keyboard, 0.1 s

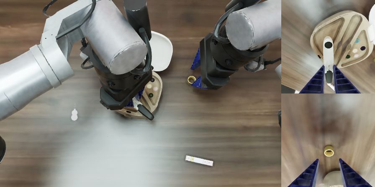R 139 826 289, -21 98 0, 0 0 -100, 40. L -5 786 216, 10 99 -9, 68 -1 73, 17. Camera 866, 1 96 28, 100 -1 0

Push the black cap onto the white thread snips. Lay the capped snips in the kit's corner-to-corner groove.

L> w6 e4 x17
